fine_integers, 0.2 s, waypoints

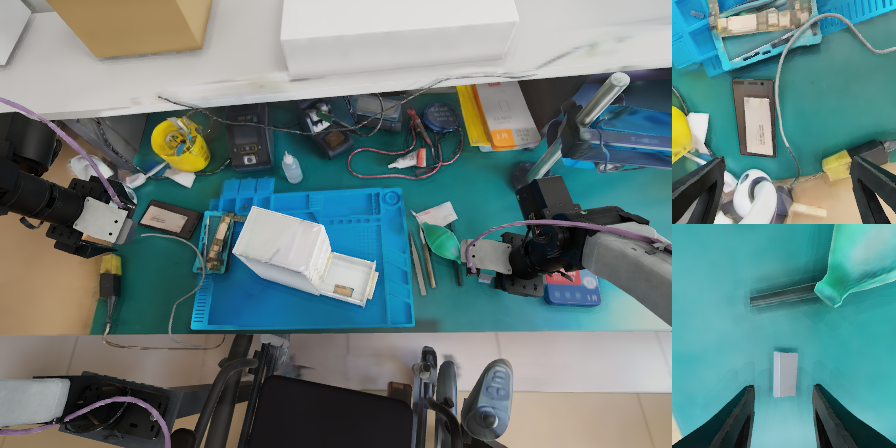R 345 -257 35, -1 19 -98, 100 0 -1, 35. L 300 432 164, 13 -14 -98, -98 12 -15, 80. Camera 141 -45 698, 37 15 -92, 17 -98 -9
34477,-25682,3531,-21100,-21163,-1953,3532,29955,43174,16396,-20511,23497,-2997,8016

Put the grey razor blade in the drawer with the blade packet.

34464,-25589,2236,-21035,-21220,-2183,3580,29967,43185,16426,-20499,23486,-3002,8050
